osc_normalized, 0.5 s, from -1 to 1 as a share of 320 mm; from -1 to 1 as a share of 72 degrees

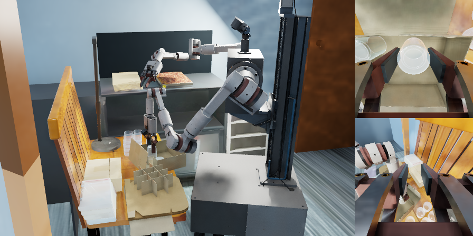R 525 -41 415, 15 90 -42, 99 -16 1, 23. L 469 73 83, -1 1 -100, 61 -80 -2, 47. Camera 80 1769 897, 13 -93 -34, -99 -14 0

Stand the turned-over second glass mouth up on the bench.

[0.000, 0.000, 0.000, 0.000, 0.000, 0.000, 0.37, -0.009, -0.009, 0.090, 0.000, 0.000, 0.000, 0.98]
